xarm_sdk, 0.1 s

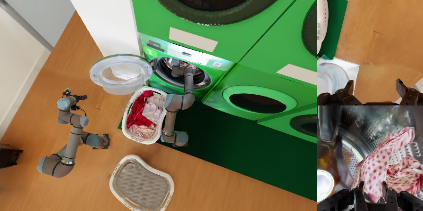R 862 -507 432, 61 -44 -66, -53 39 -75, 42. L 375 480 614, 47 0 -88, -2 100 -1, 87. Camera -100 -190 2087, 24 -1 -97, -3 -100 0
right.set_servo_cartesian([861.7, -507.2, 432.1, -131.2, 0.0, -126.2])
right.set_gripper_position(407)
left.set_servo_cartesian([375.4, 480.3, 613.7, -179.5, 28.1, -178.9])
left.set_gripper_position(848)

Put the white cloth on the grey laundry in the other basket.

right.set_servo_cartesian([845.3, -499.3, 446.1, -129.8, 0.0, -125.3])
right.set_gripper_position(403)
